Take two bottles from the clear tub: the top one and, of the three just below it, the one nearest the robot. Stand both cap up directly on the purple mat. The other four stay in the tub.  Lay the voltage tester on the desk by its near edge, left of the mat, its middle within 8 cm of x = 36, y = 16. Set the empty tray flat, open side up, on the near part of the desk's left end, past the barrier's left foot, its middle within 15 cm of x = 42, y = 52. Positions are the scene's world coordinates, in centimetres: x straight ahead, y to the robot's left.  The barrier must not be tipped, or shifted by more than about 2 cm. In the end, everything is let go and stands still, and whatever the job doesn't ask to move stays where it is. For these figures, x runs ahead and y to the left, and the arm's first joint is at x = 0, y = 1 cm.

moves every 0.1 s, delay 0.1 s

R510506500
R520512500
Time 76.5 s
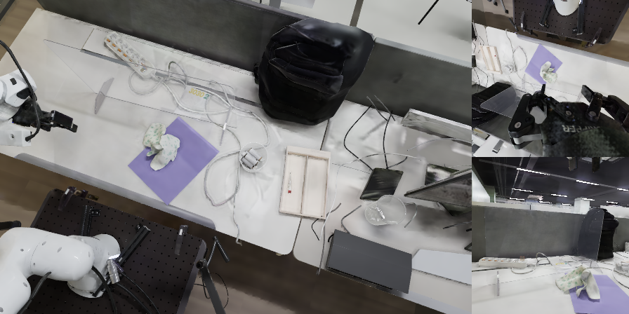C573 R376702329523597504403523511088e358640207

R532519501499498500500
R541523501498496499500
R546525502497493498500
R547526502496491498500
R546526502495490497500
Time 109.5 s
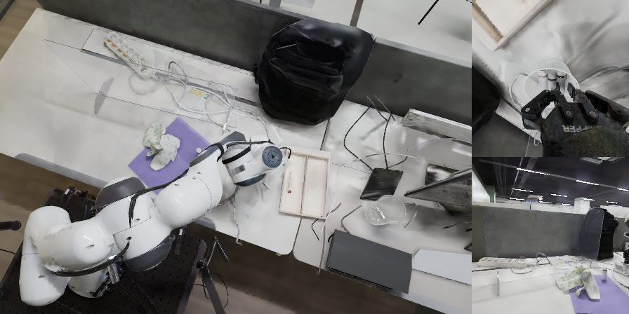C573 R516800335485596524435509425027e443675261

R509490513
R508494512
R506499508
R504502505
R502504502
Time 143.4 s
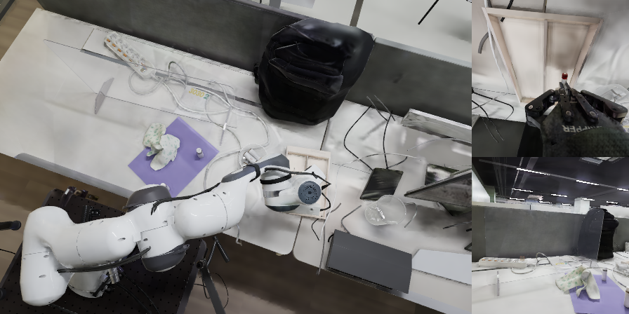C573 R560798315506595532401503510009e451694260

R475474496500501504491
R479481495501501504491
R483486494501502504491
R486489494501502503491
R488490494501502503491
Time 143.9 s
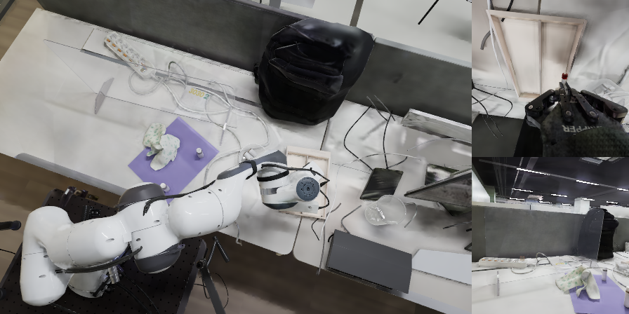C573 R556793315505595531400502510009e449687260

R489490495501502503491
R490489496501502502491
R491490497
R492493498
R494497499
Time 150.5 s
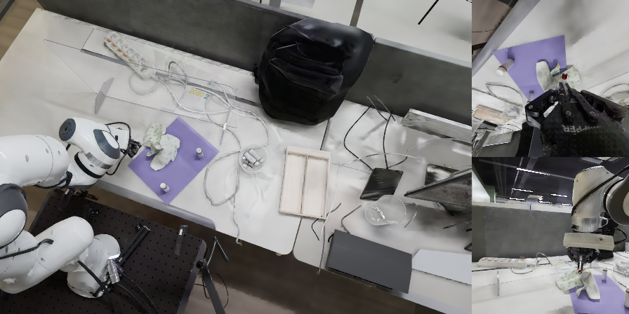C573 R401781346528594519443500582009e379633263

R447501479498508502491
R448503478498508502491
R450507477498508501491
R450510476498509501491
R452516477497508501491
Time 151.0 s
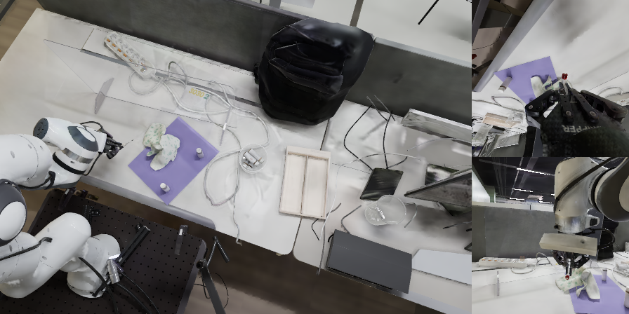C573 R383781345529594518451498587009e377632262

R455522478497508501491
R463531480496506500491
R468538482497505499491
R475545486498504498491
R482547490498503498491
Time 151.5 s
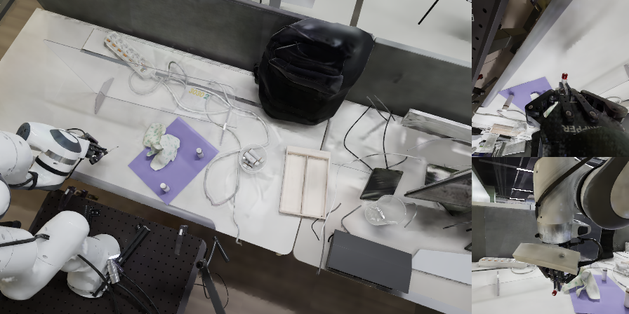C573 R366788341527595515458498591009e367634267

R491538493498502498491
R496535496
R499531497
R499528496
R501521495
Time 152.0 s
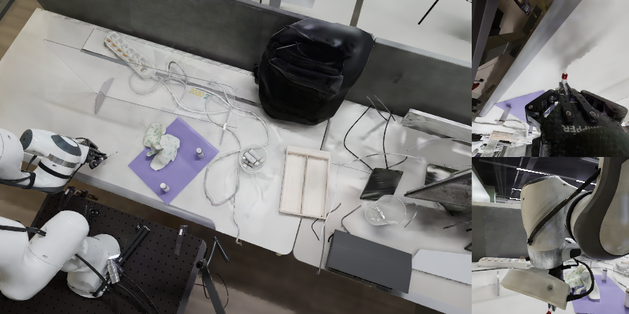C573 R361801340529595514459499591009e350641278

R502519495
R501516495
R501514495
R501513494
R501511494
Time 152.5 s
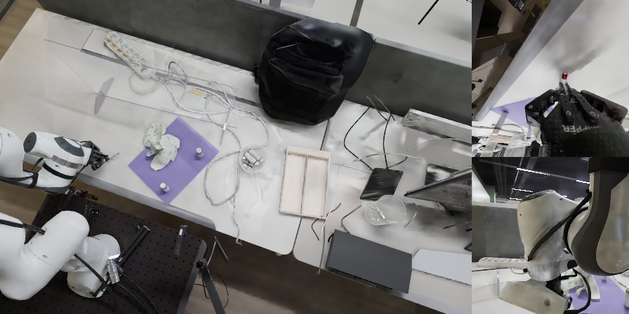C573 R361807341530595514459500591009e343647283

R501511494
R501511494
R501509493
R502507493
R502504493
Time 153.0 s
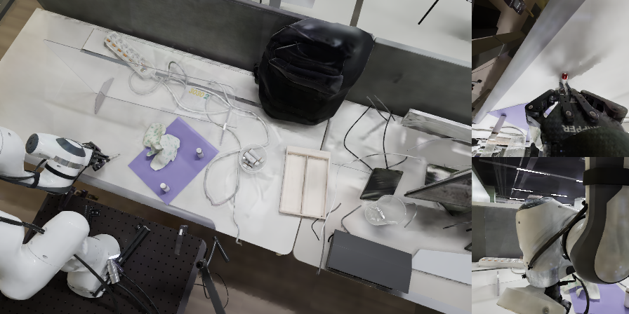C573 R360810341530595514459500591009e340649285

R502502493
R502501493
R502502493
R502501493
R502501493
R502501493
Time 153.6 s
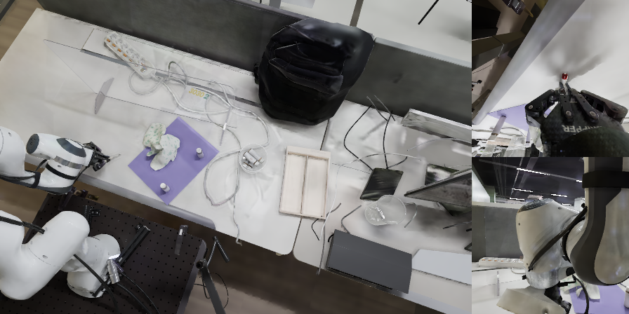C573 R360810341530595514459499591009e340650285

R502501493
R502501493
R502501493
R502501493
R502501493
R502501493499501500523
R502501493499501500523
R502501493499501500522
R502501493499500500512
R502490493
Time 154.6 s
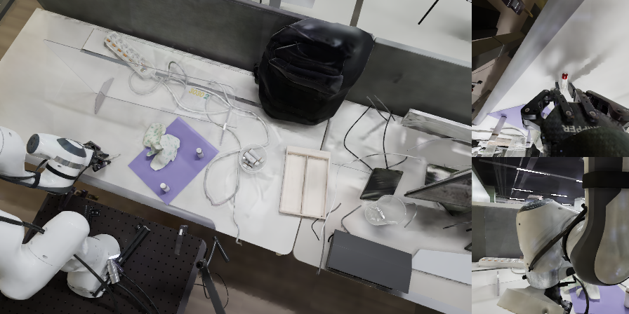C573 R360811341529595514460499592031e340650285

R501479494
R502457494
R502436496
R506420496499496501500
R509413493498494502500
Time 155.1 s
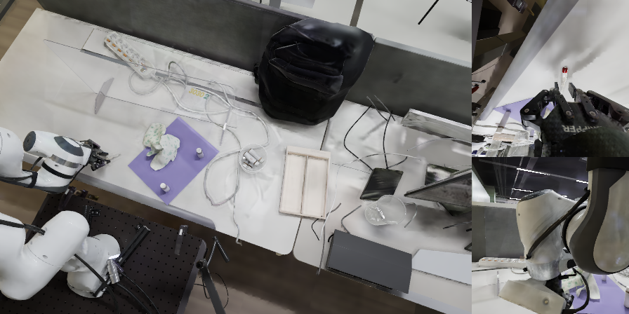C573 R362803341532594513462500592032e347644280

R523419487497491504500
R535428483497489505500
R542447481496488506500
R545463481497488506500
R543475483497488505500
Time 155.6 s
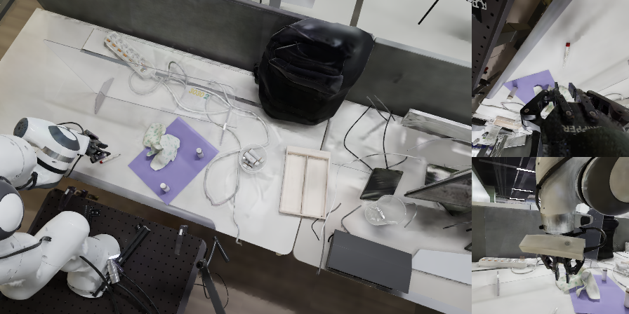C573 R374780341530595513455502590032e378632259

R543485485497488504510
R544490487497488503510
R544493489498488502507
R546495490498489502500e524506472
R546496491498489502500e521506474
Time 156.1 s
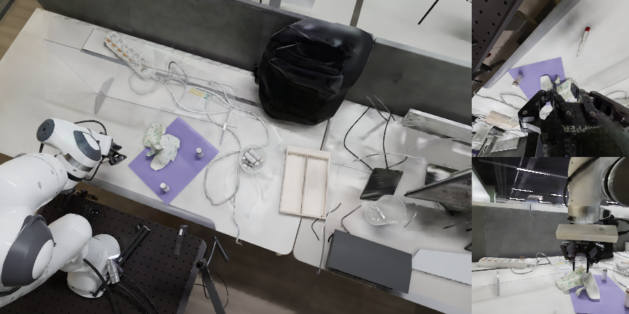C573 R391776336525596512447503585042e393633246

R544496493499488502500
R544497495499488503500
R545497496500488503500
R546496498500488502500
R548495499500488502500
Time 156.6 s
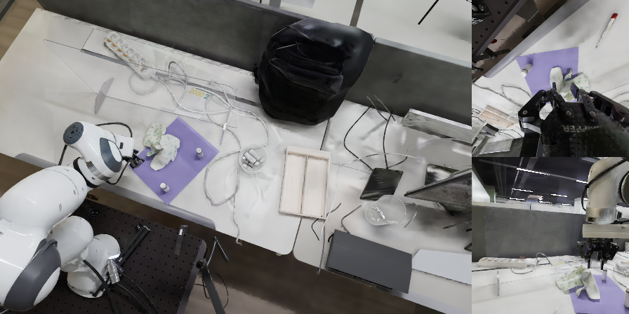C573 R408776332521597511439505579042e398634241

R549495500500488502500
R549495500500488502500
R549496500500488502500
R548497501499488502500e520509491
R545497502499489503500
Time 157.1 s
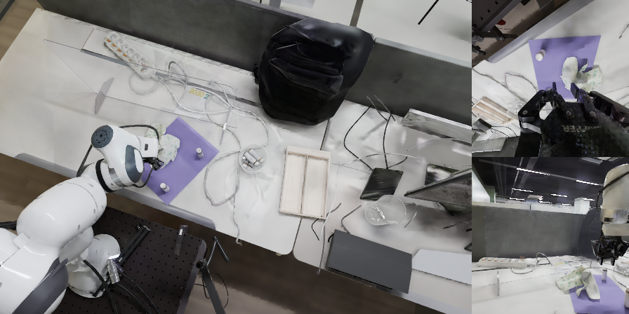C573 R427776329519598511431505572042e402636237

R544498503499489503500
R545498503499489503500
R545499502498489503500
R546500501498489503500
R546501500497489504500
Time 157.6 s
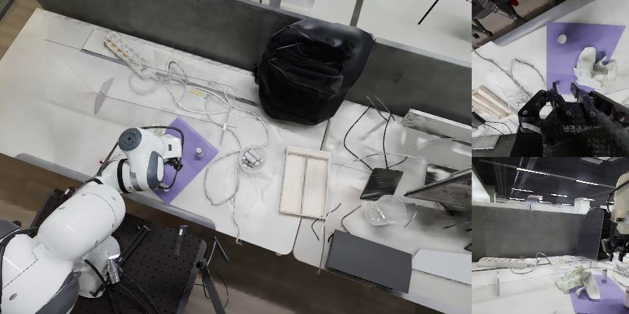C573 R445775328517598512424505565042e408639234

R545502500497489504500
R545503500497489505500
R545504500497489505500
R545504501497489505500
R546505501497489505500
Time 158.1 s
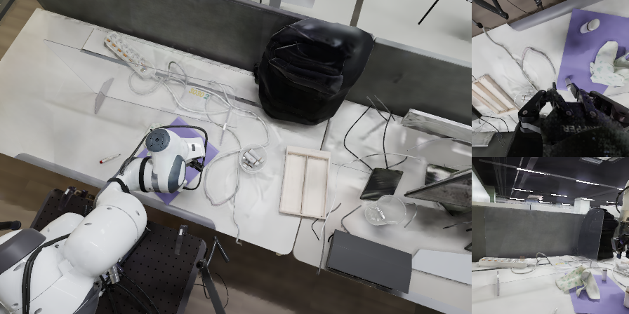C573 R463774325515598510418507557042e416644230

R547506501497489506500
R546507501497489506500
R547508502498489506500
R548509502498489506500
R547510502497489505500
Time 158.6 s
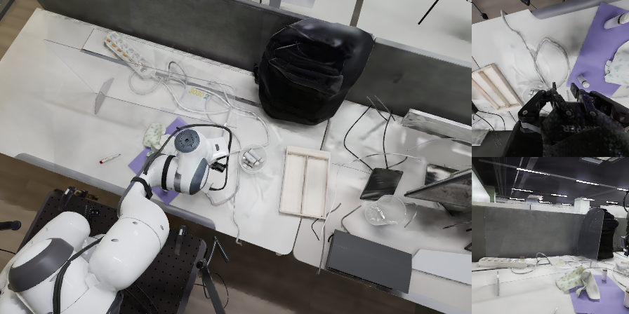C573 R480773323512599509413506548042e425651227

R548510502497489505500
R549510502497489505500
R549510502497490505500
R550511501497490505500
R551512501497489505500
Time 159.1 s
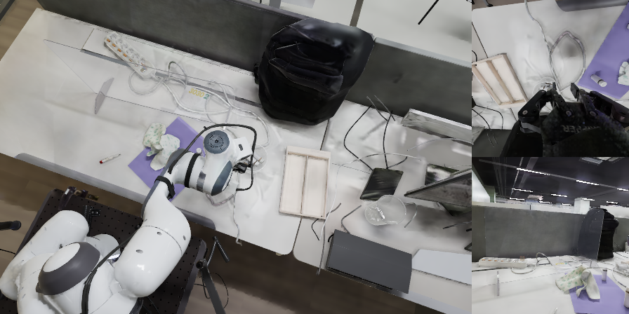C573 R497772321509599507408506539042e433659226

R550512502497489505500
R551513502497489506500
R551513502497490506500
R551513502497490505500
R552516502497490505500
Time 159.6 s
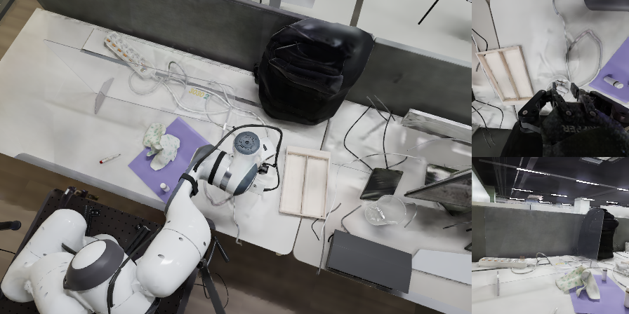C573 R515772319506600506405504530042e440668228

R552518501497490505500
R551519501496490505500
R551524502497491504500
R550528502497492504500
R548531502497493504500
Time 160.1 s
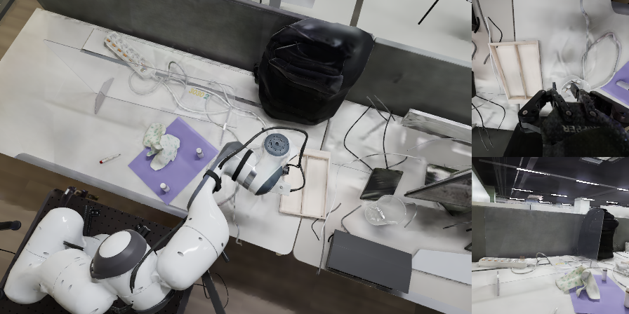C573 R532775316503600504402502521042e447679234

R536526503497494503500
R530528503497495503500
R525527503497496502500
R524526501497497501500
R519522501497497501500
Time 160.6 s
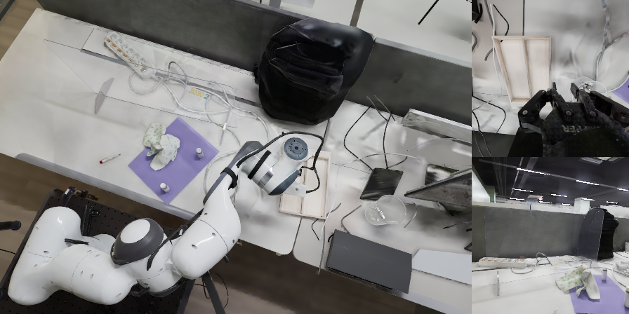C573 R543782316501600504402500518042e451689242

R517521500496497501500
R515519500496497500500
R514518500496497500500
R513517500496497500500
R512516500496497500500
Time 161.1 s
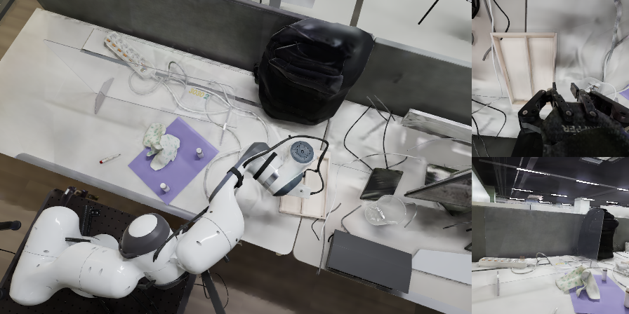C573 R547786316500600505402499518042e453695245

R511515500495497499500
R511516500495496499500
R510514499495496499500
R509512499495496499500
R508510499495497499500
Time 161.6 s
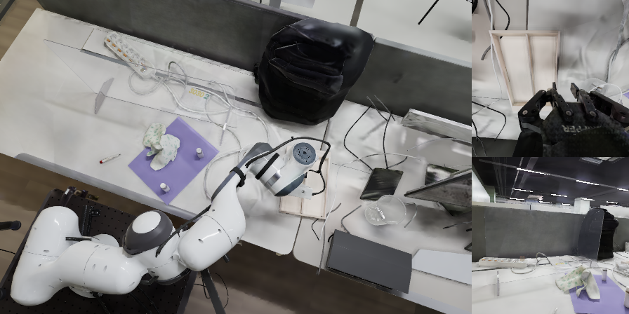C573 R549789316499600505402499518042e453698247

R507509498495497499500
R506508498495497499500
R506508498495497499500
R506507499496497499500
R507503499497499499500
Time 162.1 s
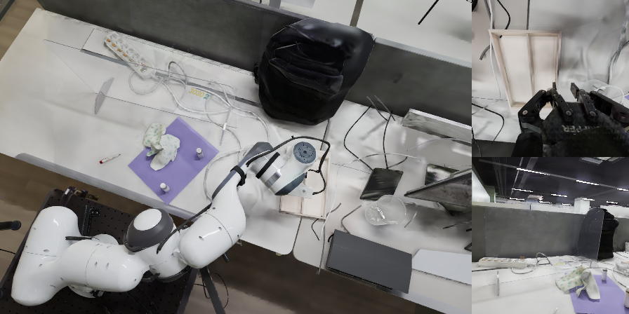C573 R549791316499600503401499516042e453699249

R506500498
R505498497
R503498497
R501498498
hold
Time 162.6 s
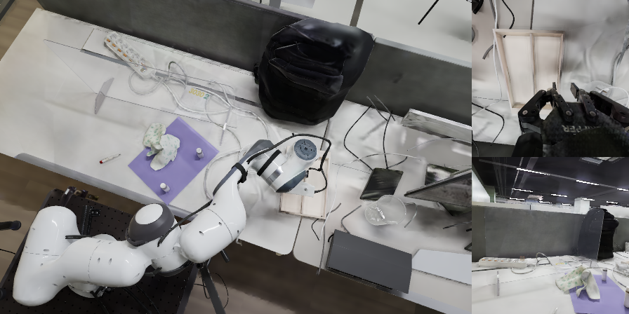C573 R551791316500600501401500515042e453701252

R498500500
R498500501
R498500501
R498500501
R498500501
R498500501
R498500501
R498500501
R498509501
R497518502
R498529502
R499537503
R503538503
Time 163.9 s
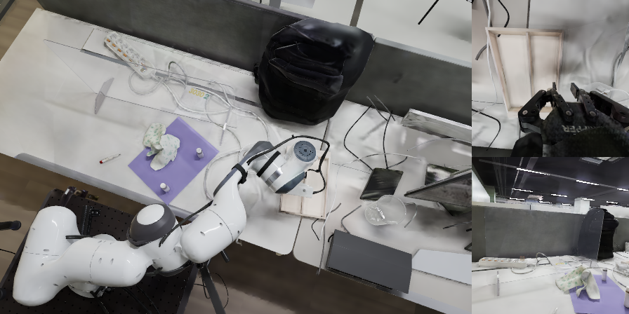C573 R549796316498600501401498515042e453703252

R506536504501501497500
R508533505502501497500
R500500500500500500500
R500500500
R500493501
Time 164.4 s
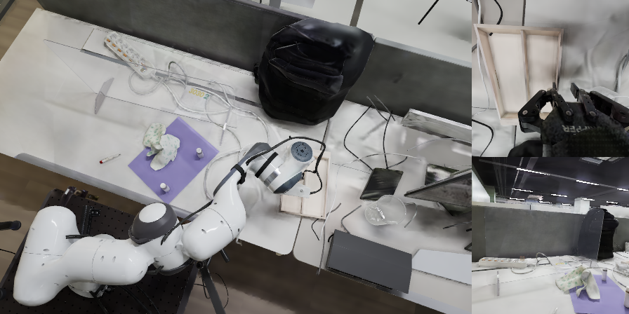C573 R548800316497600499401498514042e453705253

R500494500
R500494499
R500495498
R500496497
R500496497
R500496498e498487507
R500497498e494476518
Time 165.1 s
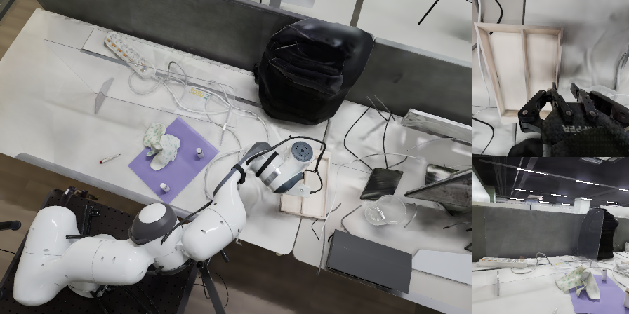C573 R548800316497600500401497514042e453704254

R501496499e491468530
R504493499498500497500e487466538
R504490500498500497500
R504492499498500497500
R502498497
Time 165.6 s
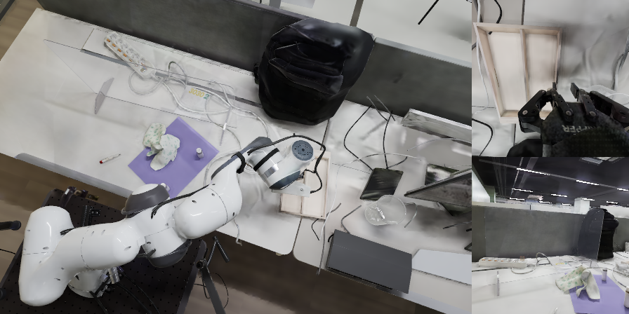C573 R547798317497600498401497514042e451696262

R502504495
R501507496503501501500
R501505499
R500502504
R500499505
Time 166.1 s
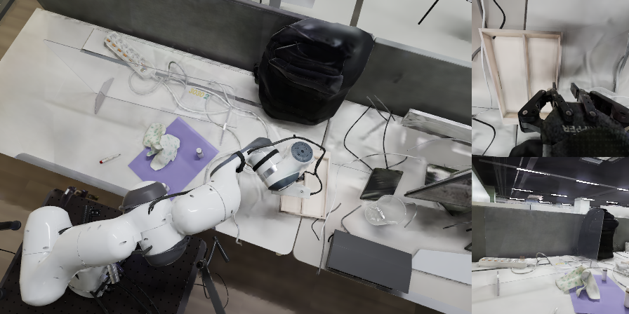C573 R548799315498600498401498514042e450694263

R500499505
R500499504
R500499504
R500500503
R501500502
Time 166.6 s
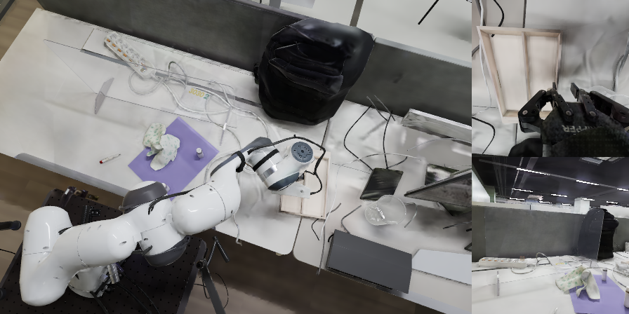C573 R548799315498600499401498514042e450694263

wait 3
R503504501501500500500
R505508502503500499500
R507513503506501498500
R508517504508501498500e507515482
R507520503510501498500e508516477
R507521501510501498500
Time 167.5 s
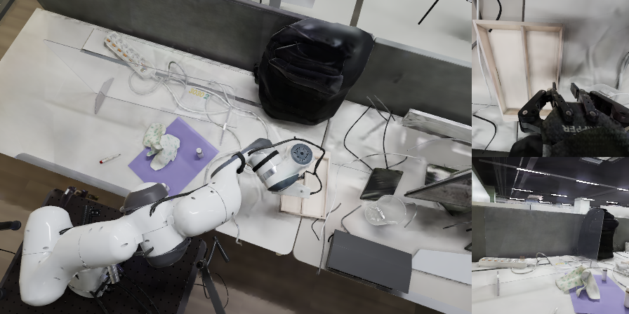C573 R549800317499600504401498514042e451695261

R507521499509501497500
R504519500507501497500
R501515502505500497500
R500513503503499498500
R499511503
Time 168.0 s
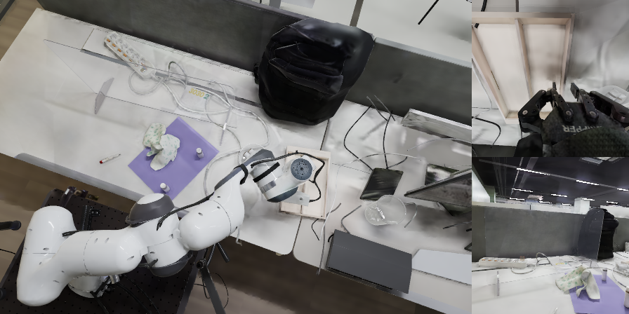C573 R551807317501599514401498517042e453700256

R500509502
R500509501e502510493
R501509501e502510493
R501508500
R502507499
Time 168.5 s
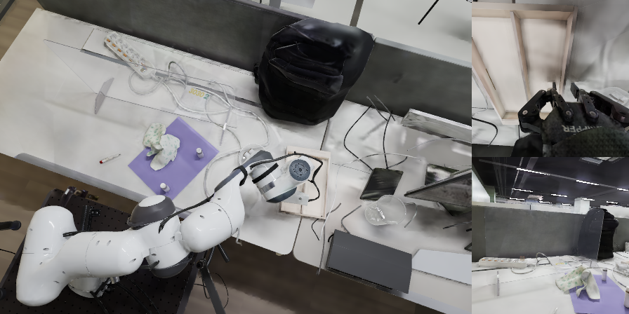C573 R551809318501599515401499515042e453701255

R502505499
R502503500
R502503500
R502503500
R502503500
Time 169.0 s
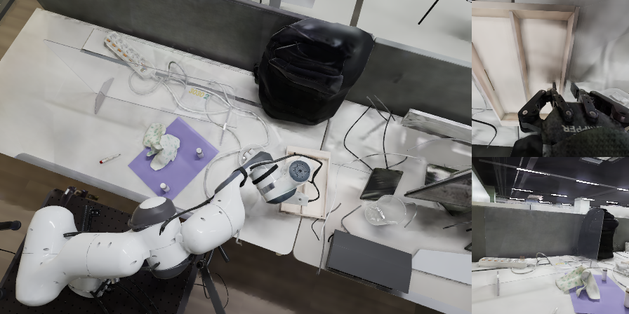C573 R551809318501599515401499514042e453702254

R502503500
R502502501
hold
hold
hold
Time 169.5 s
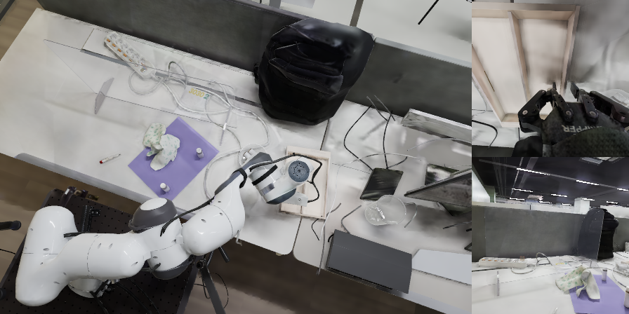C573 R551810318502599515401499515042e453703253

hold
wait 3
R500500500499500500460
R500500500499500500460
R499500500499500500462
R498501500499500500472
